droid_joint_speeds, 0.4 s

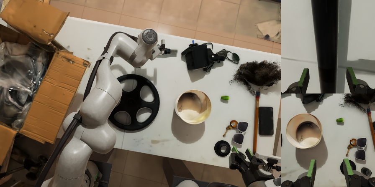R joints -50 -71 25 -156 45 111 -43, 355 -353 417, 51 1 -86, 2 -100 0, 50. L joints -7 64 -15 -55 25 119 56, 774 125 44, 8 12 -99, -98 -17 -10, 66. Camera 468 72 1194, 4 1 -100, 19 -98 0

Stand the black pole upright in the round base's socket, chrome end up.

[0.00, 0.00, 0.00, 0.00, 0.00, 0.00, 0.00, 0.45, -0.01, 0.08, 0.01, 0.05, 0.00, 0.03, 0.01, 0.28]
